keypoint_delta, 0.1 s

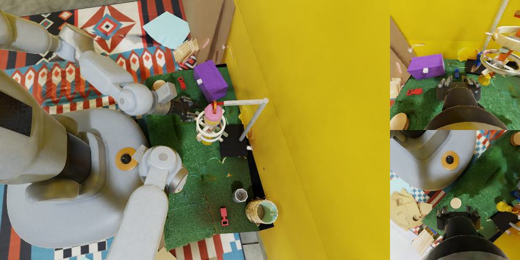R -74 780 94, 1 100 0, 58 0 82, 72. L 27 789 364, 69 70 18, 25 0 -97, 40. Camera 848, 0 94 35, 100 0 0

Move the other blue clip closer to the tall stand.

R500500500498500496502500504 L508508501500500495498500504
